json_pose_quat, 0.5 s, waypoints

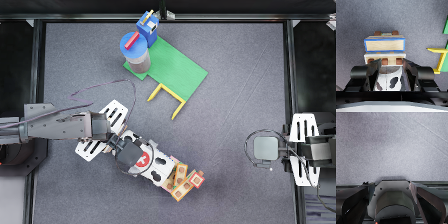R -9 -303 192, 1 0 -100, 100 -1 1, 52. L 38 149 138, 0 0 -100, 81 -58 0, 45. Camera 2 -9 844, 12 0 -99, 0 -100 0
{"right": {"position": [-0.009, -0.303, 0.192], "rotation": [0.003, 0.710, 0.704, 0.001], "gripper": 0.052}, "left": {"position": [0.038, 0.149, 0.138], "rotation": [0.000, -0.889, -0.458, -0.001], "gripper": 0.045}}

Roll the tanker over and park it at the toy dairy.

{"right": {"rotation": [0.004, 0.710, 0.704, -0.001], "gripper": 0.054}, "left": {"position": [0.046, 0.210, 0.137], "rotation": [0.002, -0.841, -0.541, 0.002], "gripper": 0.000}}
